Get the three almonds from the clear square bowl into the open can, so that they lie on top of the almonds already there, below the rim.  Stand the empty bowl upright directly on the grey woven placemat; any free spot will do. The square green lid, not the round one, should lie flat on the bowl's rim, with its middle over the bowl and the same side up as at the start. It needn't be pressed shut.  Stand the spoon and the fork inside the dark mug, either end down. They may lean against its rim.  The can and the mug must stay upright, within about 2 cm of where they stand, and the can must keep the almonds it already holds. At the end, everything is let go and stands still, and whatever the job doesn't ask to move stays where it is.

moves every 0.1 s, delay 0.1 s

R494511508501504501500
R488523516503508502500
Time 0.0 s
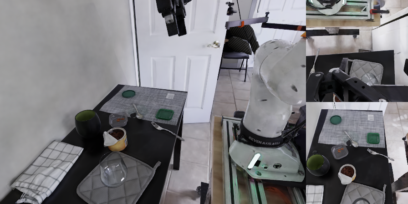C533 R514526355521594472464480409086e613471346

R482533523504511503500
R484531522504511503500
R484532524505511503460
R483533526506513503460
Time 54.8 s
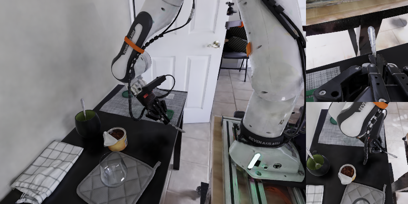C533 R511625400561567458444500417007e537487391

R500502502
R500502502
R499502501
R499502501
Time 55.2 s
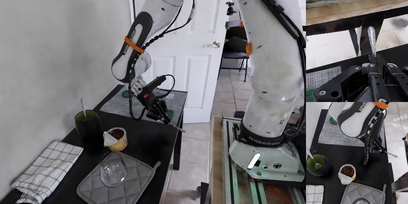C533 R511625401562567459444500417007e537487390

R499502501
R499502501
R485495501503501505494
R471489502507502509494
R462484502510503512494
R455478501512505514494
R452475498514506515494
R455476496513507515494
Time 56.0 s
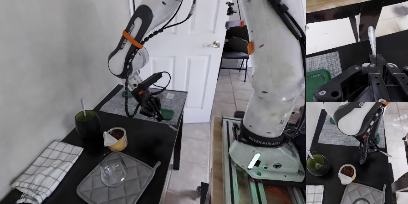C533 R500621403553578466444502417007e539483387

R457476495513507516494
R457477494513508516494
R460478495512508515494
R459478495512508515494
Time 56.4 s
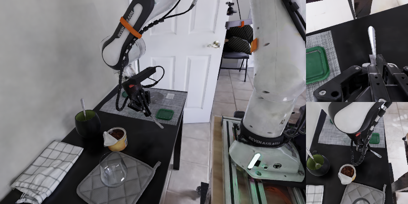C533 R487615404540588476442504419007e543478381

R458478495512508516494
R460479495511508515494
R460478495511507516494
R459477496512507516494
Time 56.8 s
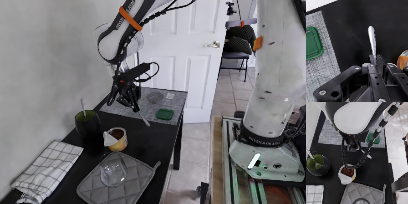C533 R476610404528595484439505421007e546475376

R461479497512507515494
R461478498512507515494
R460478500513507515494
R462479501512506515494
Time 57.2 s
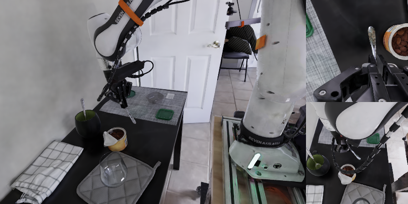C533 R461603404511599496434504425007e548473372

R461478501513506515494
R460478501513506515494
R462479500512506515494
R461478500512507515494
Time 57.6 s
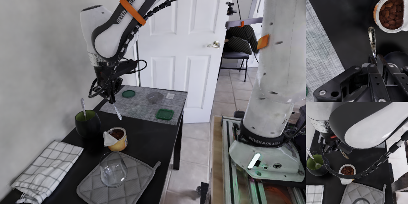C533 R449597405497600509432504427007e549472369

R459478502512507516494
R461478503511506515494
R459478503511506515494
R456477504511506516494
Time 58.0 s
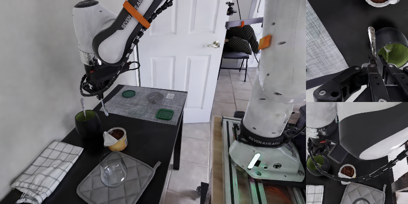C533 R438591405483596522429504430007e549471367

R458479504510506515494
R463488503508505513494
R468496503506505510494
R476508503503504507494
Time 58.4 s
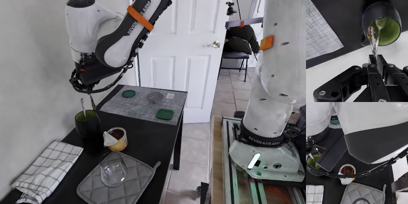C533 R429585406474591532427502432007e548472366

R482516503501503505494
R487528503500503504494
R490537503499502503494
R491544502499502502494
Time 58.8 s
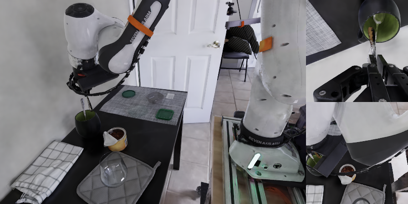C533 R426589406471589535426502433007e544474367

R491548502499502502494
R491546501499502502494
R490540501499502503494
R489533501499502503494
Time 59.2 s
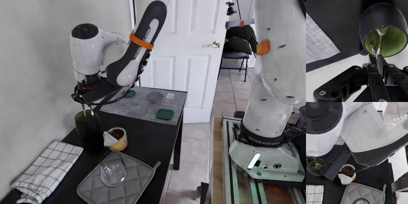C533 R427604406472589535426502433007e537478369

R489521502499502503494
R490517502499502503494
R490514502499502503494
R491514501499502502494
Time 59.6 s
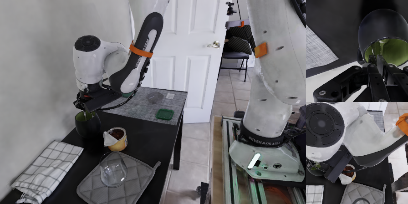C533 R426609406471589534425502433007e533481370

R492514501
R492513501
R492513501499502503494
R492513501499502503494
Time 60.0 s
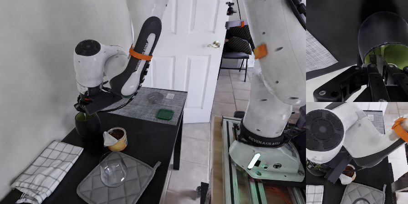C533 R426613406472590534425502434007e531483370

R493512501500502503494
R494510501
R495508501
R495507501
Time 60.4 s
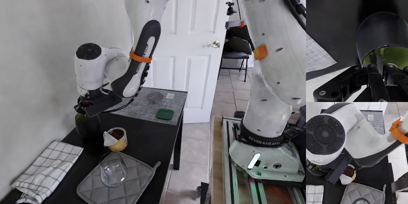C533 R425614406471589535425501434007e530484370

R496506501
R496505501
R497504501
R498501500
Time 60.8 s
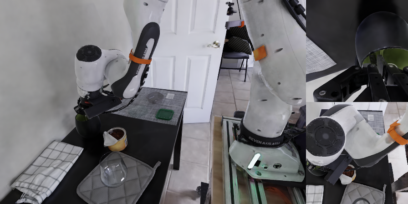C533 R425616406470589535424500435007e529485370

hold
R499498500
R499497500
R500497500
R500498500
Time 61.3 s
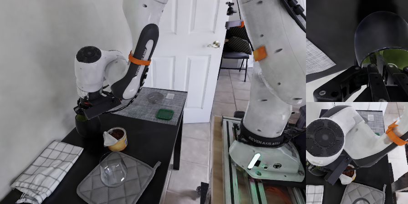C533 R424616407470589535424500435007e528485370

hold
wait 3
R501499499500499499515
R501499499500499499515
R501499499500499499515
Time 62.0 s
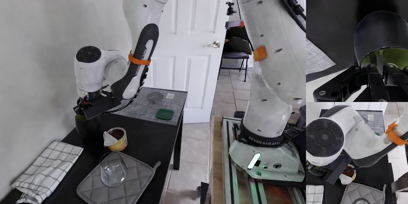C533 R424616407470589535424500435011e528485370

R501499500500499499506
R502499500
R502500500
R502500500
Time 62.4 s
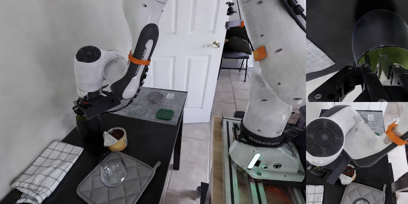C533 R424616406470589535425500434022e528485370

R502500500
R502500500
R502500500
R503500500
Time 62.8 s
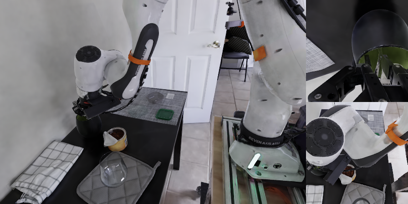C533 R424616406470589535425500434022e529485370

R507483495
R512466489
R521457489499500499500
R529455491499498498500
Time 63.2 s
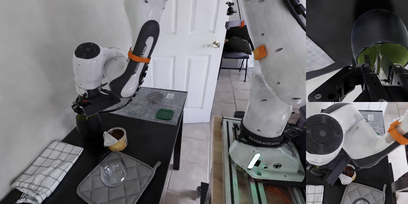C533 R424610405470589534425500434022e532482370

R540472502498495496514
R548489512497493494514
R545502516496493494511
R540509517496493495500
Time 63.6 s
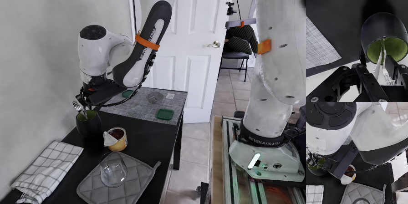C533 R434603406472591531428502431035e541476369

R533511514496493496500
R530512513495493497500
R528512514495493497500
R528511515496492497500
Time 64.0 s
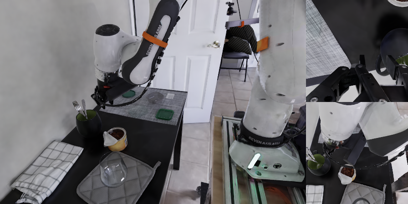C533 R445607411477594526433504426036e545474372

R527510516496492497500
R527509516496492498500
R527509516496493498500
R530510519496492497500
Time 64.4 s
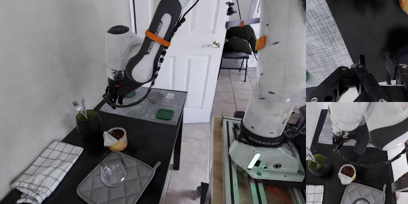C533 R455611416481596520439504421036e548474375

R533512521496492497500
R535513523496491496500
R525508517497494498500
R525509517497494497500
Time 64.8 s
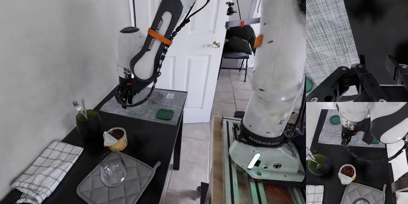C533 R467615423485598513447503415036e551473378

R526510517497493497500
R531513520496492495500
R524510517497494496500
R525511519497494496500
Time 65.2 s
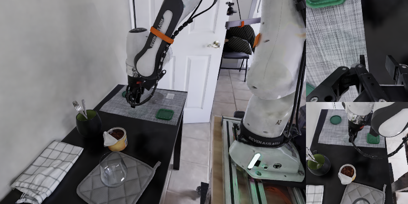C533 R476618428489599509454503411036e553473381

R526513519497494495500
R528516520496493495500
R522514518496495496500
R519513517497495497500
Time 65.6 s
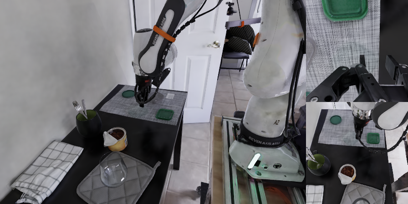C533 R485621433494600505460502408036e555474384

R515512515497496497500
R512511514497496497500
R509509513498497498500
R506508513498498499500
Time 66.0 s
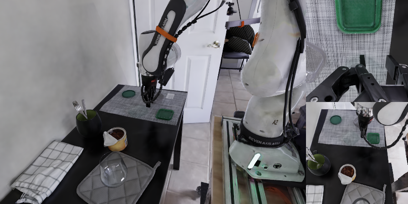C533 R491624435497600502464501407036e556474386

R503507513499499499500
R502507512499499499500
R501506512499499499500
R501506512
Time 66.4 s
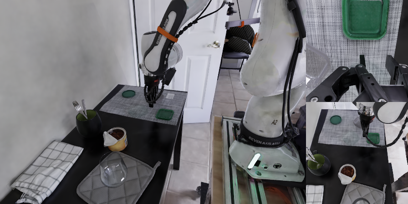C533 R494625437498600501467500406036e557475387

R502506513499499499500
R500506512
R498505511
R495504510
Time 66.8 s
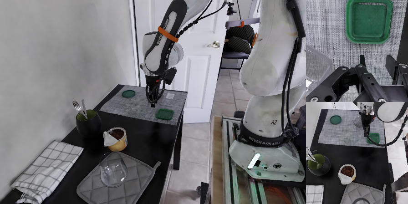C533 R496626438499600500469500405036e557475388

R494504509
R494503509
R495503508
R497503506
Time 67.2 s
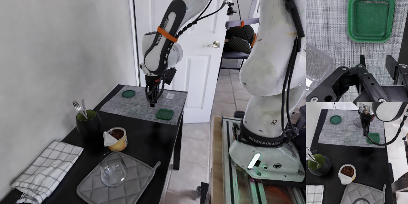C533 R495626439499600500469499405036e556476389

R499502504
hold
hold
R501499499
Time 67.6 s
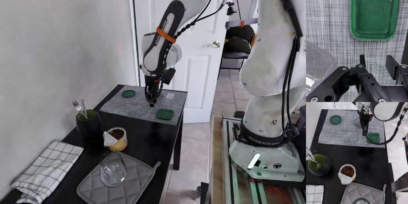C533 R495627441499600499468499405036e556477391

R501499498
R501499498
R501499498
R501498499
R502498499
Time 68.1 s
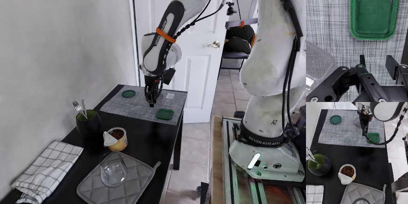C533 R495627440499600499468499405036e556477390

R502498500
R502498500
R502498499
R501498499
R501498499
R501499499
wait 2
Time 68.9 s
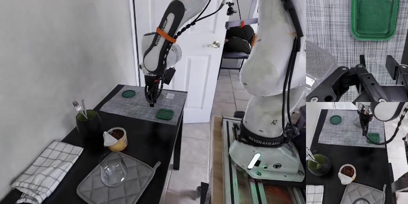C533 R495627440499600500468500405036e556476390

hold
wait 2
R497512501
R494523502
R493531502
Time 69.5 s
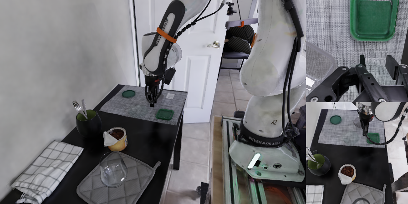C533 R495627440500600500468500405036e555477390

R490537503
R489536505
R490534506
R492525507
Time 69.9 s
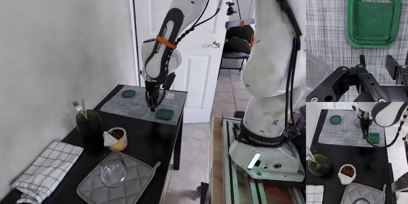C533 R496634439501600500468500405036e552480393

R494517506
R500511503500498502500
R506508499501496502500
R512507495500489502500
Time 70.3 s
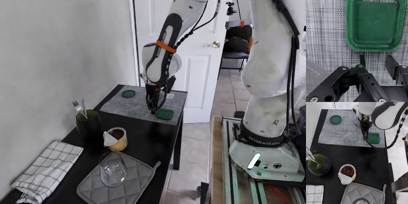C533 R496638439502600499468500405036e551482396

R517506490500483502500
R520504489500479503500
R524503487500478503500
R525503487499479503500
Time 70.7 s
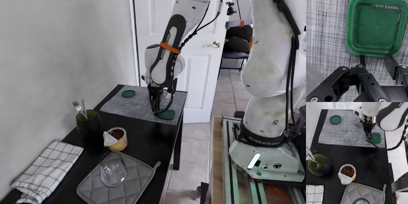C533 R501639436502600500485501401036e553481396

R525503488499482502500
R520503491499486502500
R516503494499491502500
R513503496499494502500
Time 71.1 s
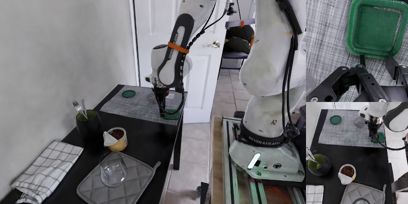C533 R507639434502600500497500400036e555479395

R511503497499496503500
R510504498500497503500
R510504499500498503500
R510504499500498502500
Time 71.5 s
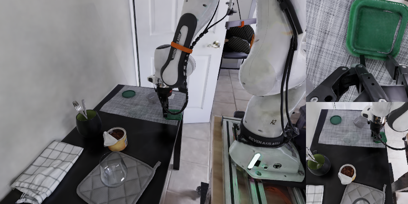C533 R510639433502600500500500400036e557478394

R510503500
R508503501
R506503501499498502500
R504503501499498502500
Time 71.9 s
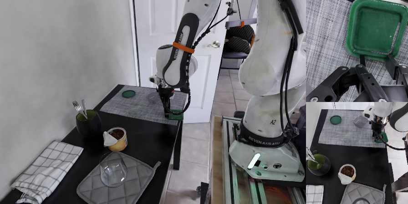C533 R512639433502600500500500400036e558478394

R503503501499498503500
R501503501500498503500
R501503501500498503500
R500503500
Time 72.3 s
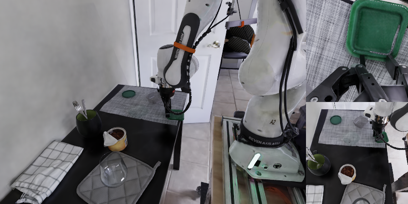C533 R513639433501600500500500400036e558478394

R500503500
R499503500
R499503500
R499503500
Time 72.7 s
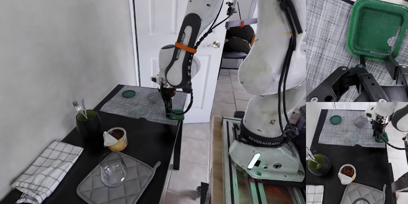C533 R513639433500600500502500400036e559478395

R498503500
R498503500
R498503500
R498499500
R498494500
R492493502499505500500
R486492505499510499500
R482494507500513499500
